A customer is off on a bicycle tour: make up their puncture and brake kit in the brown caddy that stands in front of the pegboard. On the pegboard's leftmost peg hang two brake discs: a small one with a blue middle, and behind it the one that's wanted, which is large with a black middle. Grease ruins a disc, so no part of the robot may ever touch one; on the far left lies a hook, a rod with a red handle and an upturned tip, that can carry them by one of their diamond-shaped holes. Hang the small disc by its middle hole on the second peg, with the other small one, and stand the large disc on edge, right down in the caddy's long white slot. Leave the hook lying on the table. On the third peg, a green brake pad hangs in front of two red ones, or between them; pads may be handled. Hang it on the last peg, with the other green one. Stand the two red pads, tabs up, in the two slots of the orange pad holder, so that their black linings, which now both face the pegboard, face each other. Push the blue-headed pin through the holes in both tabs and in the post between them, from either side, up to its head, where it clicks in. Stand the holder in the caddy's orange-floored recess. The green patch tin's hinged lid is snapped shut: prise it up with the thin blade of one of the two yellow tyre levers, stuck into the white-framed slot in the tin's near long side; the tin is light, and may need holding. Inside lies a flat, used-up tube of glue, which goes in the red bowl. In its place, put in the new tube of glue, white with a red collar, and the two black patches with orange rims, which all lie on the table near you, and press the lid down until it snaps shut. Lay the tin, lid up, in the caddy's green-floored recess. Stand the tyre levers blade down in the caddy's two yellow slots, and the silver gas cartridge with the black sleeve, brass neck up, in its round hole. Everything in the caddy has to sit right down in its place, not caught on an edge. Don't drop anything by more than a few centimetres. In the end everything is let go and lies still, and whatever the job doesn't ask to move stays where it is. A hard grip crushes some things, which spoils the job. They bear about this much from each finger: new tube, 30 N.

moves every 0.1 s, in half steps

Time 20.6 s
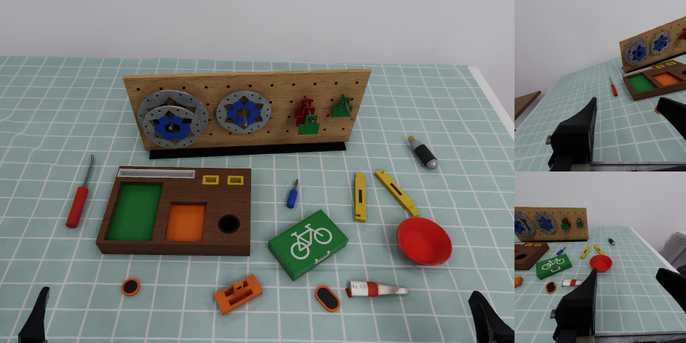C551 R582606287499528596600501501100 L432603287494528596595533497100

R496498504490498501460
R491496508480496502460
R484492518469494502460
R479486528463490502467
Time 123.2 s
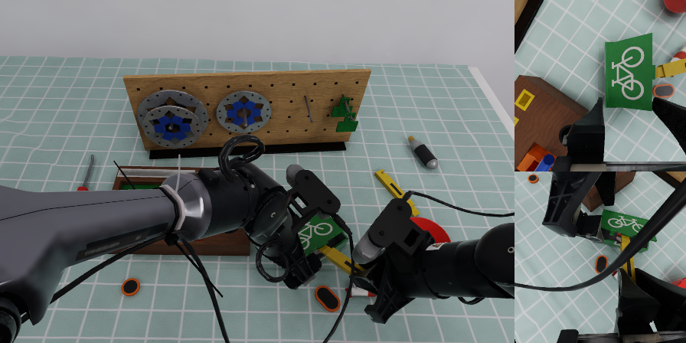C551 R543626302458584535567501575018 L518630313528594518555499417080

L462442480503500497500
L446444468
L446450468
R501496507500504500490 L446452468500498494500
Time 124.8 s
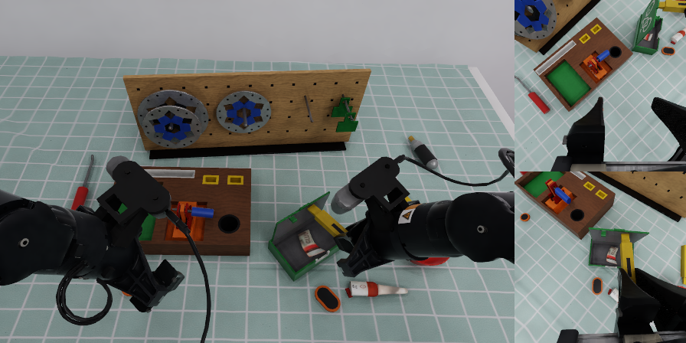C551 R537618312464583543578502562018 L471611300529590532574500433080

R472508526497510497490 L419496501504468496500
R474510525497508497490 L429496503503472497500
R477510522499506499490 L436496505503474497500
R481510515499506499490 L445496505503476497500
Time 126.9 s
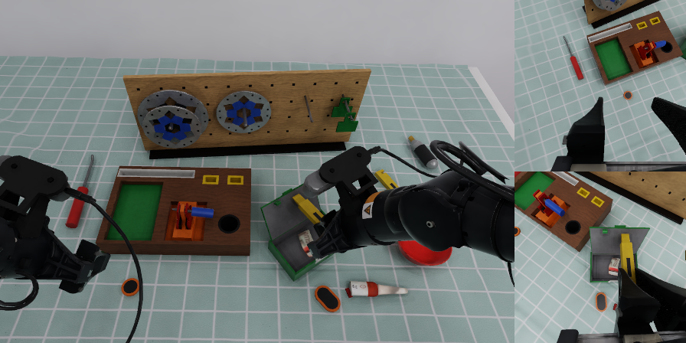C551 R531619317469584545583501556018 L447611302517589542593499463080

R499470482503496503490
R483466491504492502490
R461474509506484497490
R445474524509476492490
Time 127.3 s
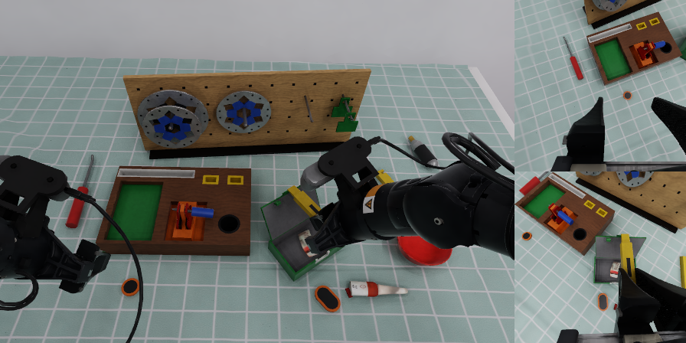C551 R527614318465581547580500560018 L447611302517589542593499463080

R451484524512468483490
R467496517512462475490
R477502511511460471490
R483502511511458468490
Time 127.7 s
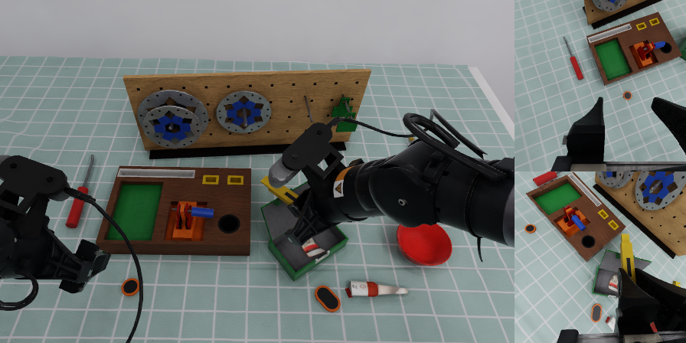C551 R520612322464581546566487574018 L447611302517589542593499463080

R481502509511458468490
R483500511514458468490
R483500511514458468490
R483500511514460468490
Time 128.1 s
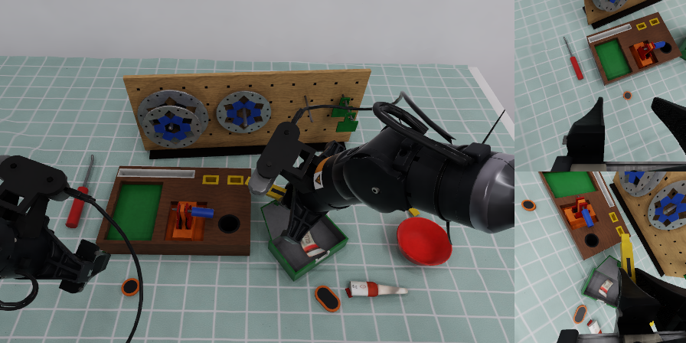C551 R516612325467583545544471585018 L447611302517589542593499463080

R483500511514460468490
R483500511514460468490
R483500511513460466490
R483500511513460466490
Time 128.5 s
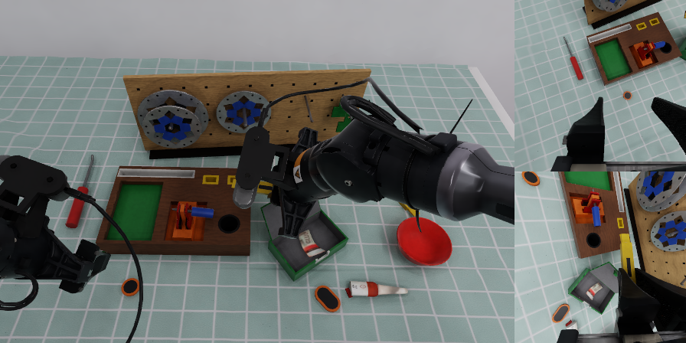C551 R512611328470584545518459589018 L447611302517589542593499463080

R484500512513462466490
R484500512514462465490
R484500512514462465490
R484498512514462465490
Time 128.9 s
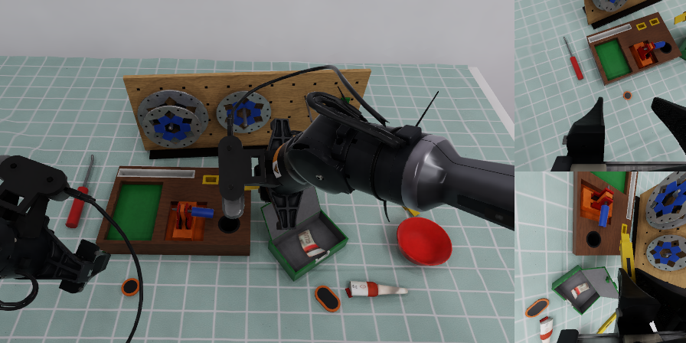C551 R508611331474585546491451586018 L447611302517589542593499463080

R484498512514462465490
R485498514514462465490
R485498514514464465490
R485498514515464464490
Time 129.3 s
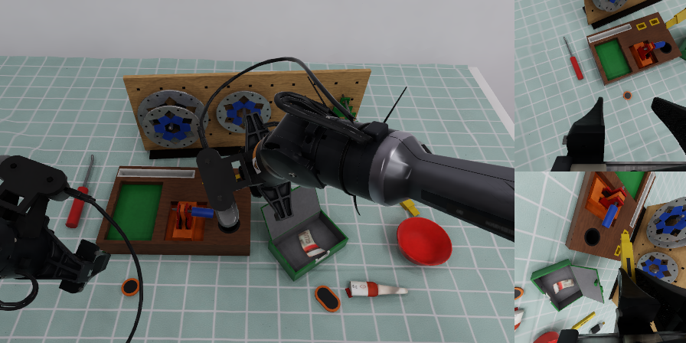C551 R504610334478585548464447577018 L447611302517589542593499463080

R485498514515464464490
R485498514514464462490
R484496515514466462490
R484496515516466461490
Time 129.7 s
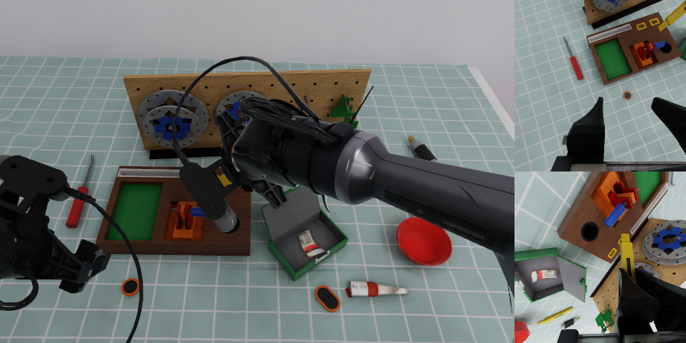C551 R500609337482584551440449562018 L447611302517589542593499463080

R485496516516468461490
R485496516516468461490
R485496516514468459490
R485496516516468458490
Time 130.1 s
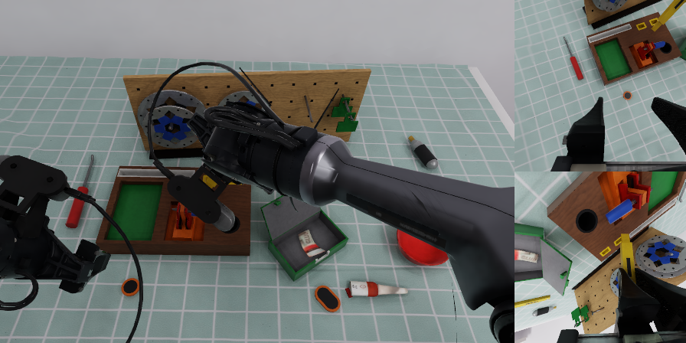C551 R495609340487582556421458544018 L447611302517589542593499463080

R485494516516470458490
R487494518516470458490
R487494518516472458490
R487494518517472457490
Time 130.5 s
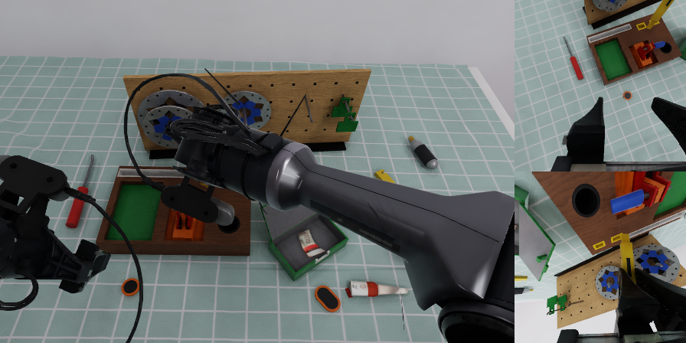C551 R490608344493578562407472525018 L447611302517589542593499463080

R485492519517474457490
R485492519519474455490
R487490518517476457490
R490488515516478458490
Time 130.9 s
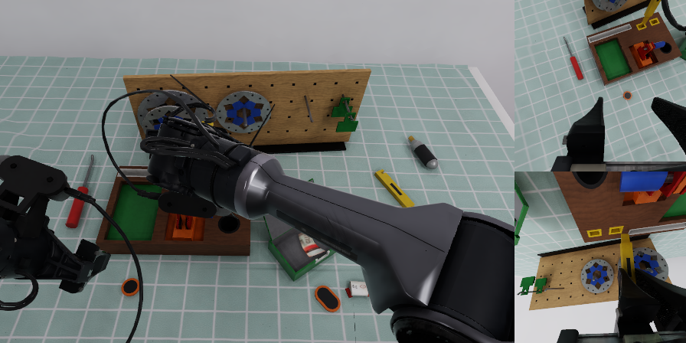C551 R485607348497572569401490507018 L447611302517589542593499463080

R498490510511488471490
R504500504508492476490
R506508503505496482490
R507510502505496485490
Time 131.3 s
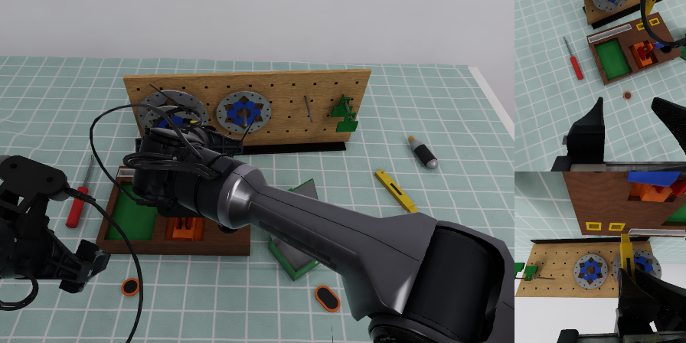C551 R483607348500569572400500499018 L447611302517589542593499463080

R510512502503500489490
R511512500502502493490
R513518499500502494490
R513518496497502494490
